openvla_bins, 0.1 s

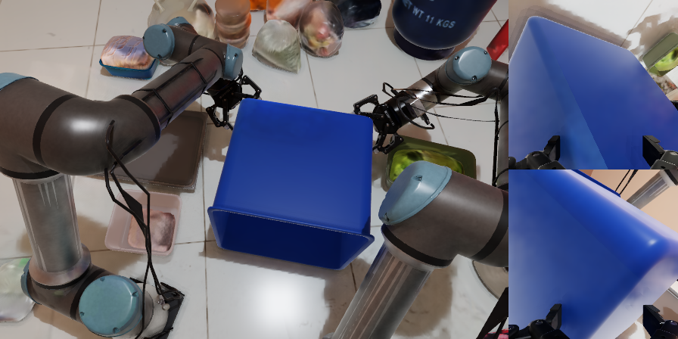R 254 -77 937, -83 53 18, -55 -83 -10, 88. L -8 -121 956, 63 77 7, 77 -61 -18, 88. Camera 1016, 1 -45 -89

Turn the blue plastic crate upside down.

128 125 121 135 129 127 254 128 125 122 135 129 128 255
